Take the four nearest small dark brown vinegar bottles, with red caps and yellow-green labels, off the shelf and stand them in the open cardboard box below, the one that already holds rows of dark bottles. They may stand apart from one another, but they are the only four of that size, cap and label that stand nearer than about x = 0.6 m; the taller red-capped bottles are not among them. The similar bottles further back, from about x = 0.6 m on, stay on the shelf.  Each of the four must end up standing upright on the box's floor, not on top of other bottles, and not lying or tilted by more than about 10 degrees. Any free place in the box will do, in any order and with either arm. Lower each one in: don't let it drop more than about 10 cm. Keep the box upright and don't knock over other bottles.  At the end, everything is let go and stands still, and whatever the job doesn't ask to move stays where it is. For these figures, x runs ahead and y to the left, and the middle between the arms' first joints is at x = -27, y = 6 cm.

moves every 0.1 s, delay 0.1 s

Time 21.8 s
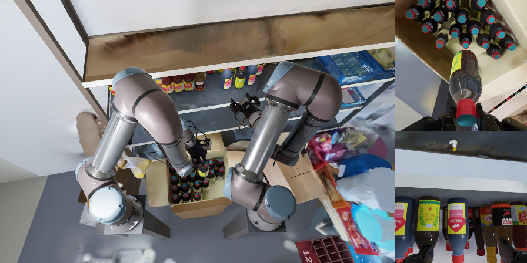C560 R556717434467521592406501466087 L511779353540587471558500581028

R540461565512515504463 L515597450500522500490
R526468556508510503490 L515600455500518500490
R514478539505506502479 L514599464500512500490
R507486525503503501495 L513597471500508500490
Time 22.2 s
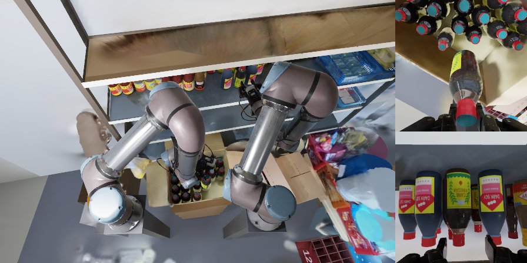C560 R566707450480510597402500480052 L515802341534587464573500568028

R503492514 L511583479500504500490
R502496507 L509569484
R501498503 L506547490
R500499502 L503529494
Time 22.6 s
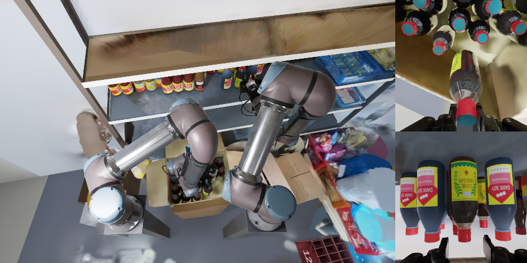C560 R567705455481508598402500481049 L518823335532587462576500565028

L502516497
L501508499
L501504500
hold
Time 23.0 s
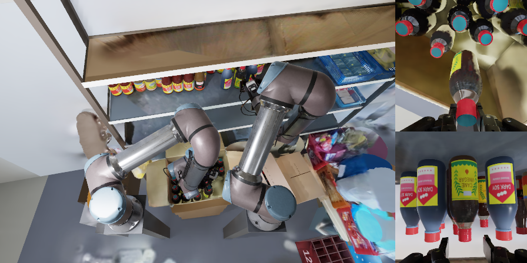C560 R567705455482508598402500482049 L519828334532587462576500565028

hold
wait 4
R497499511 L500513500
R494499523 L500527501
R492499535 L500546501
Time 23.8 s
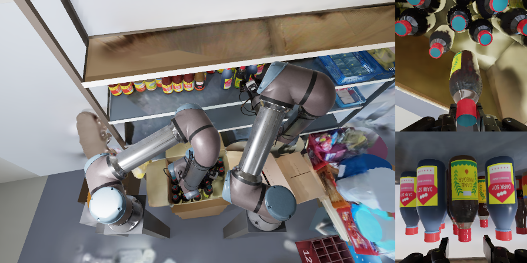C560 R567705456482508598402500481049 L519830334532587462576500565028

R490499544 L500561501
R490501546 L500569500
R491501546 L499573500
R492501543 L499563500
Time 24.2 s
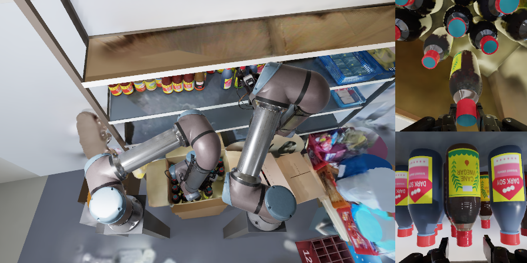C560 R565704465482508598402500481049 L519842334532587462576500565028

R493502541 L499553500
R495502530 L499541500
R497502521 L499533500
R498502512499500500460 L499523500
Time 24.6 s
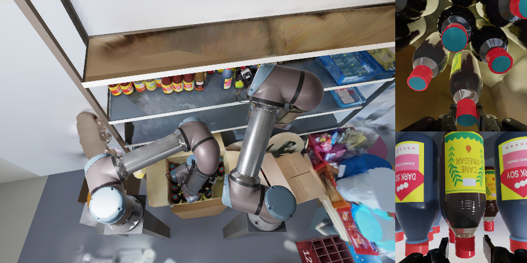C560 R563704474482508598402500481049 L519856334532587462576500565028

R499502506499500500460 L499515500
R499502504499500500460 L499509500500500500520
R500502502 L499505500500500500520
R500501502500500500467 L498497501500500500520
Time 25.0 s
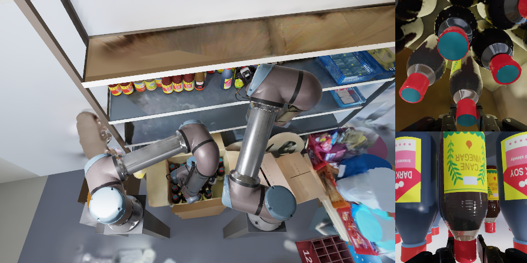C560 R562704476482509598402500481031 L519860334532587462576500565028

R500501501500500500471 L498490502500500500520
R503496495500500500471 L496480504500500500513
R507491489500500500471 L496472506
R513491480 L494464508
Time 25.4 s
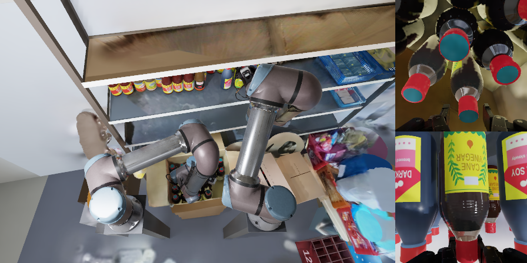C560 R563704477481509598402500481028 L519859335532587462576500565048

R518492473 L493459509
R517496474 L490453512
R515502478 L489448514
R510503484 L487445516
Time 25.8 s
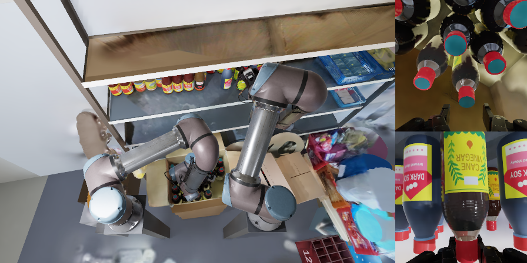C560 R566703472481509598402500481028 L517850337532587462576500565048

R507502490 L486442517499499500500
R504501494 L485442518499497500510
R502501497 L484441519499495500510
R501500498500500500540 L483442519500493500510
